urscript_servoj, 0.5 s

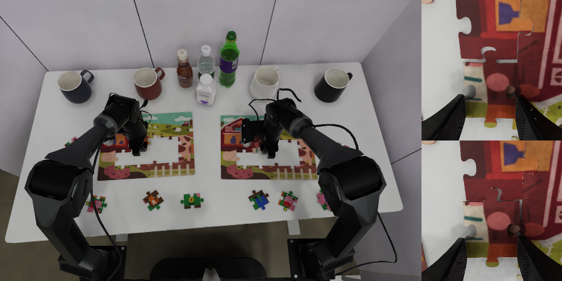R joints 17 111 -73 -1 58 -70, 340 -193 20, -2 1 -100, 100 -3 -2, 43. L joints -15 112 -78 1 61 -110, 358 208 18, -3 0 -100, 100 4 -3, 43. Camera 11 -3 848, 39 -2 -92, -3 -100 1
servoj([0.2945, 1.9368, -1.2797, -0.0252, 1.0070, -1.2273]) # right
rq_move(145) # right
servoj([-0.2643, 1.9465, -1.3667, 0.0164, 1.0625, -1.9222]) # left
rq_move(144) # left

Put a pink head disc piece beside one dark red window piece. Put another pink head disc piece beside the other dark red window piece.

servoj([0.2972, 1.9423, -1.2865, -0.0255, 1.0033, -1.2126]) # right
rq_move(173) # right
servoj([-0.2510, 1.9460, -1.3612, 0.0112, 1.0676, -1.9055]) # left
rq_move(172) # left
